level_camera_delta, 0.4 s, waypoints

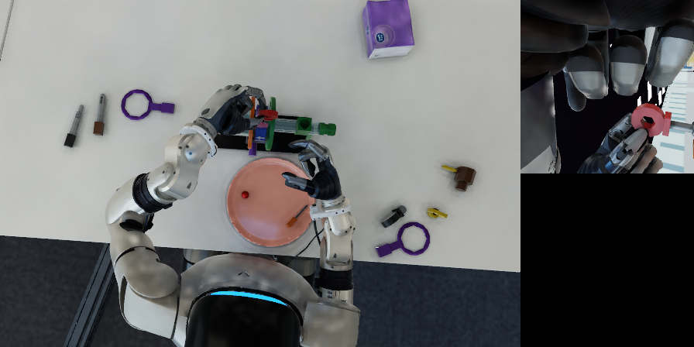R 51 680 106, -95 -28 15, -23 28 -93, 41, tips -15 -70 126, -15 -124 125, -1 -82 78, 13 -84 74, 29 -88 66. L 6 701 193, 94 35 -8, 9 -3 100, 8, tips 23 80 129, 20 101 128, 20 80 83, 32 82 74, 44 86 63. Camera 899, 0 99 12, 100 0 0

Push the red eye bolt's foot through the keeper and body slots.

R500500500500500500503t500500500i500500500r500500500 L498499504502498501492t500500500m500500500
